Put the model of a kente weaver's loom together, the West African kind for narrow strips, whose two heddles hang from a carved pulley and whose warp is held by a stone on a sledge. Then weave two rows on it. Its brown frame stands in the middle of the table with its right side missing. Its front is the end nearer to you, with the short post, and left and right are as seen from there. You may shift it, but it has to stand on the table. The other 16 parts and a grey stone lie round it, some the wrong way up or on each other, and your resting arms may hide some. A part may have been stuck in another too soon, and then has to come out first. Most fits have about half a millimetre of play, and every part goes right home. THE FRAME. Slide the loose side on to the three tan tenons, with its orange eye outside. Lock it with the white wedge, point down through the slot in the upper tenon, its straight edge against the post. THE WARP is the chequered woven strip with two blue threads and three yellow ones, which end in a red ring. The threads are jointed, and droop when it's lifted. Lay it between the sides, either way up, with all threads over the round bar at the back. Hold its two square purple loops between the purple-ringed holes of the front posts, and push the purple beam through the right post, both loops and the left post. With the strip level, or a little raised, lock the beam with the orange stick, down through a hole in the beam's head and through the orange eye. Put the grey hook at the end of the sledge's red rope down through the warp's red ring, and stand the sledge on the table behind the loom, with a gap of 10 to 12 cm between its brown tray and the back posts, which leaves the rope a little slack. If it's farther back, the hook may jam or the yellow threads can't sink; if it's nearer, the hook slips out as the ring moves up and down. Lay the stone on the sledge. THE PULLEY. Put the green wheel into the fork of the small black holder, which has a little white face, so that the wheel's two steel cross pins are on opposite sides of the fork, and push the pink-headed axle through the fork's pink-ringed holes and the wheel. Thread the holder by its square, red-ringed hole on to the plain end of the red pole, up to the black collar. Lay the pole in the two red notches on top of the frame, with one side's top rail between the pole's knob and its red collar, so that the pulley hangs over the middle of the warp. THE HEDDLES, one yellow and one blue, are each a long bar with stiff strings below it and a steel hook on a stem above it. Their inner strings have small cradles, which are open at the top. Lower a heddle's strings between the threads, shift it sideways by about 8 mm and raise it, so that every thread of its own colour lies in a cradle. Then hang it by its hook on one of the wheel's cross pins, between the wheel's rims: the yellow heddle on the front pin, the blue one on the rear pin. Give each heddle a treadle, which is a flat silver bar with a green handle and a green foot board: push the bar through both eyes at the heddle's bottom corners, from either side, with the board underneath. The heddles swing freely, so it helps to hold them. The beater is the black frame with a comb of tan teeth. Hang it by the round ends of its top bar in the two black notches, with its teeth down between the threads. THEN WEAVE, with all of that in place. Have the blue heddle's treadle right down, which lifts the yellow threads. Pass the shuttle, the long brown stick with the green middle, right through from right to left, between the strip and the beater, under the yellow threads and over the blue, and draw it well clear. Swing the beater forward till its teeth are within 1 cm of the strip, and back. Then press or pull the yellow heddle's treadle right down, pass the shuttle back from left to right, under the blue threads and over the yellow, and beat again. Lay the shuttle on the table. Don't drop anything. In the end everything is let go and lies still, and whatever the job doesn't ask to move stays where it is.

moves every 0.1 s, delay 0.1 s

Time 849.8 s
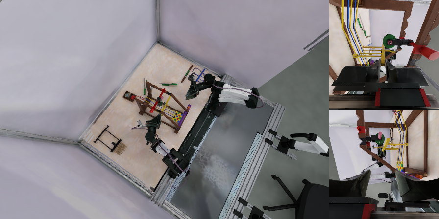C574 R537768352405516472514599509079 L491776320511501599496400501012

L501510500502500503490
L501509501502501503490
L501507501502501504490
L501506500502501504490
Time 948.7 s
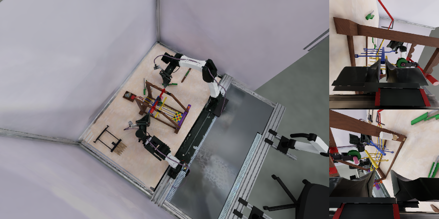C574 R498783380443551435502580560049 L468797328500506600488401506012

L497495502
L497496502
L497496502
L497496502
L497496502
L497496502
L497496502
L498497501
L498498501
L498498501
L498498501
L498498501
L498498501
L499498501
hold
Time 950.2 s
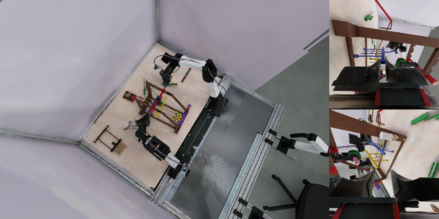C574 R498783380443551435502580560049 L467796328499505600489401505012

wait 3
L501499501
L502499503
L502499504
L502499505
L502499505
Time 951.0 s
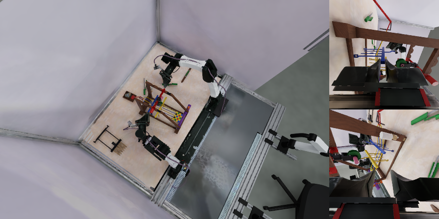C574 R498783380443551435502580560049 L466796328498505600489401505012

L504499506
L504500505
L503500503
L502500502
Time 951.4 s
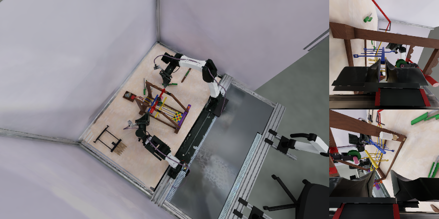C574 R498783380443551435502580560049 L467796330498505600490401504012

L502501502
L502501502
L502501502
L503501502
L503501502
L503501501
L502501501
L502501501
L502501501
L502501501
L502501501
L502501501
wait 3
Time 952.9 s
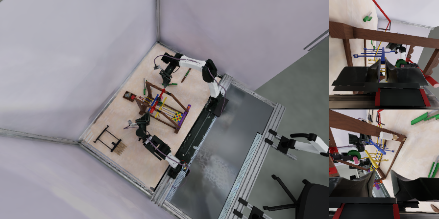C574 R498783380443551435502580560049 L467795330498505600489401504012

hold
hold
hold
hold
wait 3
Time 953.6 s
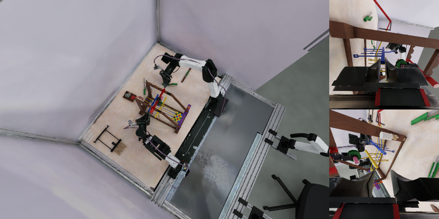C574 R498783380443551435502580560049 L467796330498505600489401505012

hold
L500500501
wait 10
L501497500
L501493499
L501490499
L501487499
L502482499
L502477499502500503490
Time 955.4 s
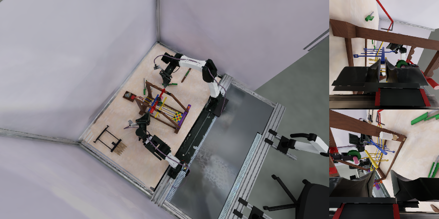C574 R498783380443551435502580560049 L467797330498507600487401506012

L502474499503500503490
L502475499503500503490
L502481499502500503490
L502485499
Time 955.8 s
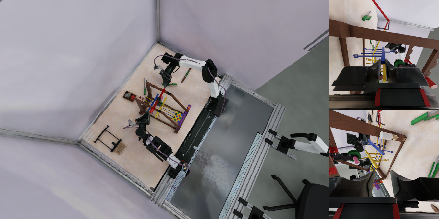C574 R498783380443551435502580560049 L467793330498506600488401506012

L502487498
L501487498502500502490
L501487498502500503490
L501486498502500503490
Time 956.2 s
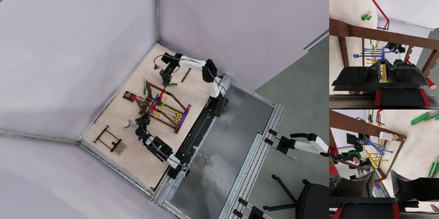C574 R498783380443551435502580560049 L468793330498506600487401506012

L501486498502500503490
L501486498502500503490
L501486498502500503490
L501486498503500503490
L501487499502500503490
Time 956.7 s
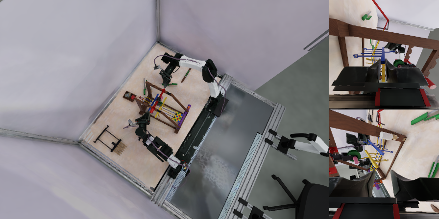C574 R498783380443551435502580560049 L468792330498506600487401506012

L501491499
L501492499
L501492499
L501492499
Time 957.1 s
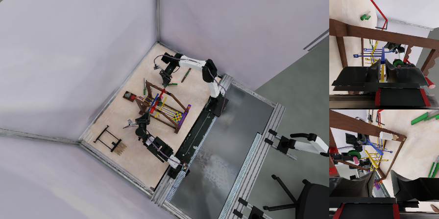C574 R498783380443551435502580560049 L468791330498506600488401506012

L501492499502500502490
L501492499
L501492499502500502490
L501492499502500502490
L501492499502500502490
L501492499502500502490
L501492499
L501494499
L501497499
hold
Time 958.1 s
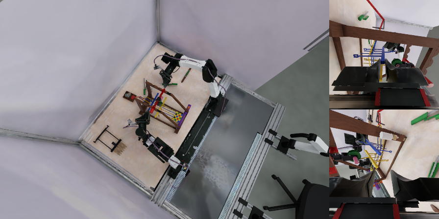C574 R498783380443551435502580560049 L468789330498504600489401504012

hold
hold
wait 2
L501501499
L501502499
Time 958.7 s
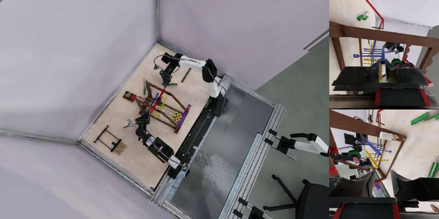C574 R498783380443551435502580560049 L468789330498504600490401504012

L501502499
L501502499
L501502499
L501502499
L501502499
L501502499
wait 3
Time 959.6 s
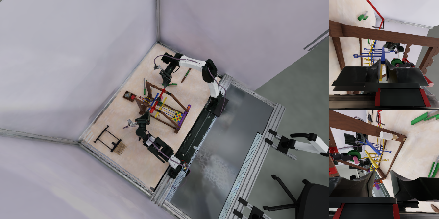C574 R498783380443551435502580560049 L468789330498504600489401504012

hold
L501497499500501501490
L502492499501501502490
L502489498501501504490
L503487498502501504490
L504489497501501504490
L505492497500501504490
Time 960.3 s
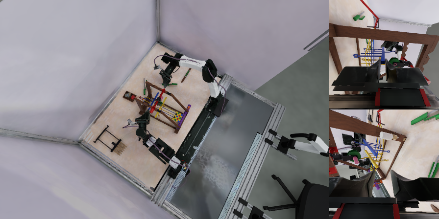C574 R498783380443551435502580560049 L468785330498501600493400501012

L507493496500501504490
L508494496500501505490
L509496496499501505490
L509497496499501505490
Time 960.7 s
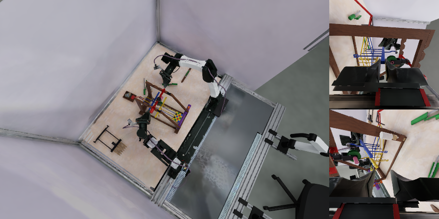C574 R498783380443551435502580560049 L470781329498499600496400499012

L507500498499501504490
L505504499498501503490
L502507500
L502508500
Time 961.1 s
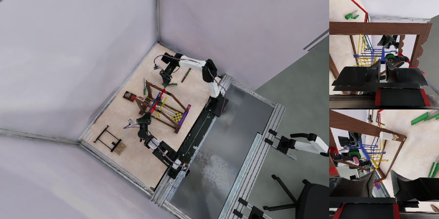C574 R498783380443551435502580560049 L471779328498498600500400498012

L502507501
L502507501
L502507501
L501507500
L501507500
L501506500
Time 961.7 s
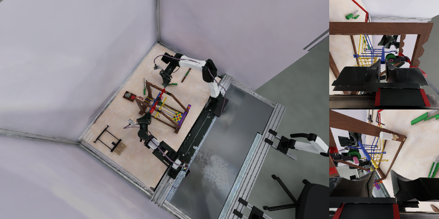C574 R498783380443551435502580560049 L471779328498498600500400498012

L501505500
L501505500
L501504500
L501504500
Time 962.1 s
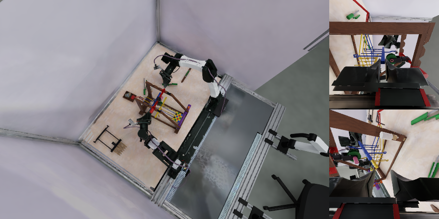C574 R498783380443551435502580560049 L472780328499499600500400499012

L501504500
L501503500
L501502500
L501502500
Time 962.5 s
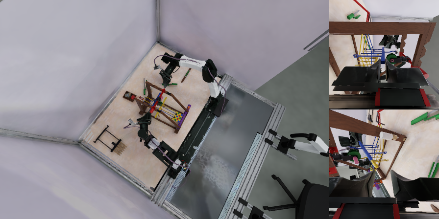C574 R498783380443551435502580560049 L472780328499500600500400500012

L501502500
L501502500
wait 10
L501499500
L502497499
L503496499501500499490
L504494498
L504493498
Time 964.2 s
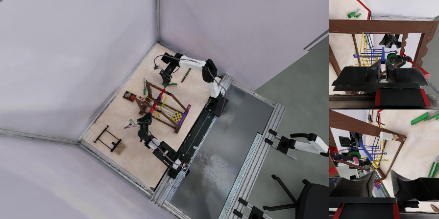C574 R498783380443551435502580560049 L473781328499501600500400501012

L504492498
L504490499
L503491499
L503492499501499499490
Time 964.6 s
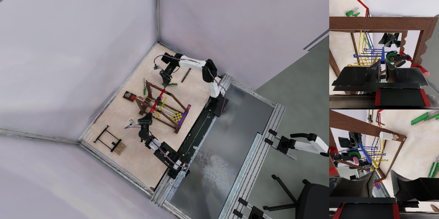C574 R498783380443551435502580560049 L474779327500500600501400500012

L503494499
L502495499
L500496500
L498496500501498498490
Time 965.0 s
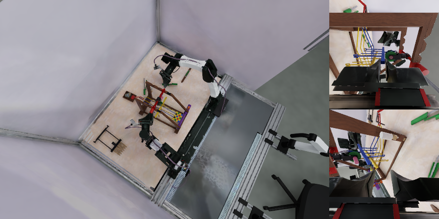C574 R498783380443551435502580560049 L476778326500500600501400500012

L497497501501498498490
L497497501501498498490
L497496501
L497497501
L497497501
L497496501
L497496501
L497497501
L497496501
L497497501
L497497501
L497497501
L497496501
L497496501
L497497501
L498497501
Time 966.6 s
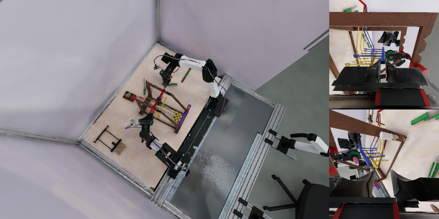C574 R498783380443551435502580560049 L476778326500500600501400500012

L498497501
L498497501
L498497501
L498497501
L498497501
L498497500
L498497500
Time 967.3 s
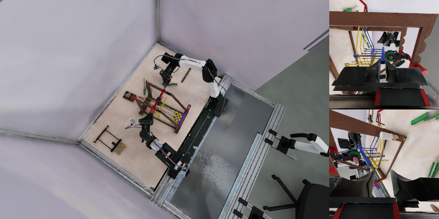C574 R498783380443551435502580560049 L476778326500500600499400500012

L499497500
L499497500
L498497500
L499497500
L499497500
L499497500
L499497500
L499497500
L499497500
L499497500
L499498500
